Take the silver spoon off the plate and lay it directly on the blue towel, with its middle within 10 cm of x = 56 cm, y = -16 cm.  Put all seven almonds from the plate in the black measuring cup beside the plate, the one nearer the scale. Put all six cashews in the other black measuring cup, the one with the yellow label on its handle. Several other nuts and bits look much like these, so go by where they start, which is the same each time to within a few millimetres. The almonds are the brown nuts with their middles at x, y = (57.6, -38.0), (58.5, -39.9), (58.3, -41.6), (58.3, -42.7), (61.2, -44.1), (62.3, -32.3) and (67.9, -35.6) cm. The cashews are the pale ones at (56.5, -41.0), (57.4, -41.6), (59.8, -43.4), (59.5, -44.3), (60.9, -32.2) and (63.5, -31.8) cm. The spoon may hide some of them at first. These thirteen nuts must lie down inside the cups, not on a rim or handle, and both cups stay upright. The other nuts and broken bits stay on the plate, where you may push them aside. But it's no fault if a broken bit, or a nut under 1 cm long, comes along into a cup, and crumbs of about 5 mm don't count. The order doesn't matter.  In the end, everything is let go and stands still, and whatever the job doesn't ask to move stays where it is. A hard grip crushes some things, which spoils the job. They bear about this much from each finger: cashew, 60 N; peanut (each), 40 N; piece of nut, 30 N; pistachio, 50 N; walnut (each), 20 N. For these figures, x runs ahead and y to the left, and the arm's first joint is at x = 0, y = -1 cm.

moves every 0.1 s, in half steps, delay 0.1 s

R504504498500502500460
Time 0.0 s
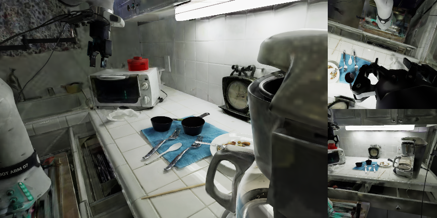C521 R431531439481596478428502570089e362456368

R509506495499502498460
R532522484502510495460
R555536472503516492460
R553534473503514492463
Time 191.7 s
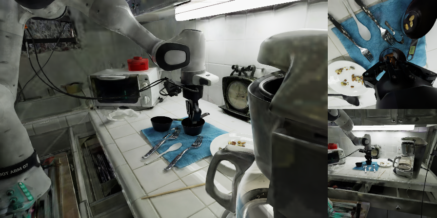C521 R522591418498600500486500599018e419471395

R493506504
R492504502
R493502499
R494496496
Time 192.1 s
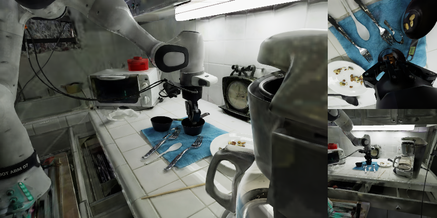C521 R522592418499600500485500599018e418471395

R495494496
R496492497
R497492499
R497496499
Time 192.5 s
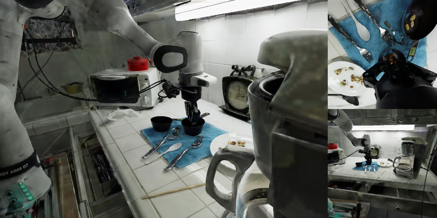C521 R521592418500600500485500599018e418471395

hold
hold
hold
hold
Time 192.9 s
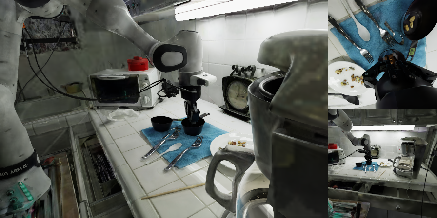C521 R521591418500600500485500599018e417470394

hold
R501490502
R501480502
R501454502504498503500
R501430502506496504500
R504434494515490508500
R506446486523486511500
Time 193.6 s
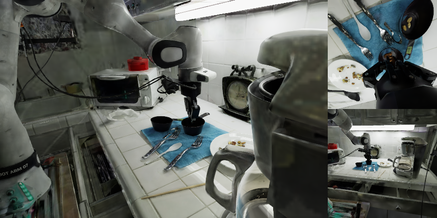C521 R521586418501600501484499599018e416469393

R524470463529484512500
R541488448534482514500
R541496457529486512500
R552502458528486510500
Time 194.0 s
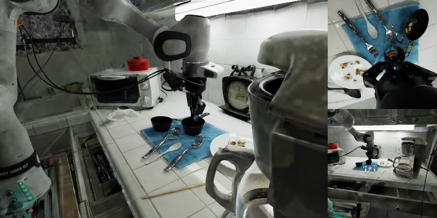C521 R524580411497599511478488597018e416468389

R559506461527486509500
R566508457527486509500
R555508472522488509500
R559508470524488508500
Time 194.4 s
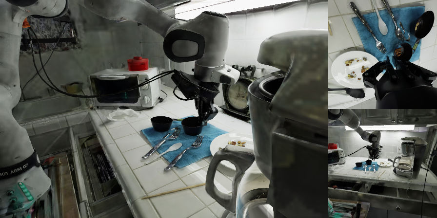C521 R529580401494598520473479594018e422471385

R559508474526488507500
R561506474526488507500
R556506474525488505500
R554510483522490504500
